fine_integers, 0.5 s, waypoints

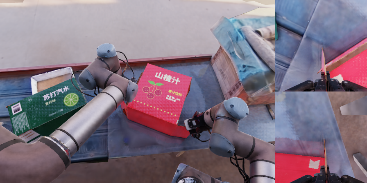R 300 -243 157, 10 27 -96, -94 35 0, 3. L 486 74 157, -23 -12 -97, 45 -89 0, 3. Camera 60 25 995, 48 -4 -87, -8 -100 0
29971,-24297,15692,-16510,23750,2494,278,48641,7357,15739,29702,7110,-3928,264

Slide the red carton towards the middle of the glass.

29946,-21789,15615,-15936,24107,2412,10,50044,9011,15677,29912,6458,-3955,0
